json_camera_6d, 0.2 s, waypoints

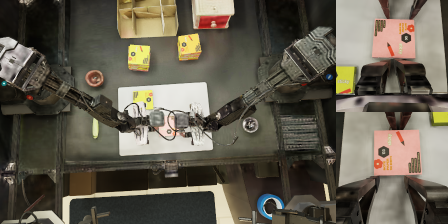R 52 60 988, -56 18 81, -4 -98 19, 40. L -46 53 987, 57 12 82, 9 97 -21, 4. Camera 1002, 0 -20 -98
{"right": {"position": [0.052, 0.060, 0.988], "rotation": [-0.825, -0.081, -0.560, -0.036, -0.980, 0.195], "gripper": 0.040}, "left": {"position": [-0.046, 0.053, 0.987], "rotation": [0.820, -0.188, -0.541, 0.088, 0.975, -0.206], "gripper": 0.004}}

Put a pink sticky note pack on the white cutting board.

{"right": {"position": [0.042, 0.056, 0.985], "rotation": [-0.812, -0.086, -0.577, -0.032, -0.981, 0.191], "gripper": 0.040}, "left": {"position": [-0.043, 0.046, 0.989], "rotation": [0.815, -0.183, -0.549, 0.087, 0.977, -0.196], "gripper": 0.003}}
